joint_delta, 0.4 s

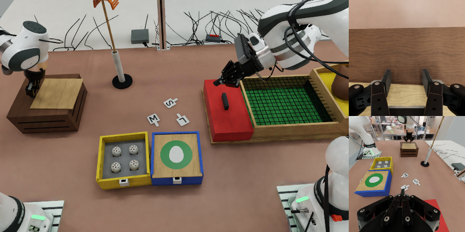R joints -23 -16 47 -145 79 129 -117, 415 -197 253, 8 73 -68, 99 -10 1, 0. L joints -21 11 20 -130 34 136 -116, 530 585 142, 3 45 -89, 100 -4 1, 50. Camera -195 7 869, 60 -4 -80, -7 -100 0

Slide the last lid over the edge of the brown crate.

R500500500500500500500501 L486503485509487470481499
